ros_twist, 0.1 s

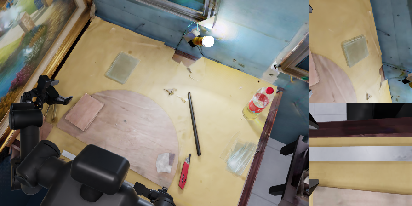R 84 -199 36, 1 0 -100, 100 -2 1, 79. L 363 420 198, 75 -33 -57, -41 -91 -1, 107. Camera 32 -194 1420, 33 15 -93, 41 -91 0

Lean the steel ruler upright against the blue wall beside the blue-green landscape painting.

right_twist: {linear: {x: 0.001, y: -0.001, z: -0.012}, angular: {x: 0.00, y: 0.00, z: 0.00}}
right_gripper: {position: 0.041}
left_twist: {linear: {x: 0.000, y: 0.000, z: 0.000}, angular: {x: 0.00, y: 0.00, z: 0.00}}
left_gripper: {position: 0.107}
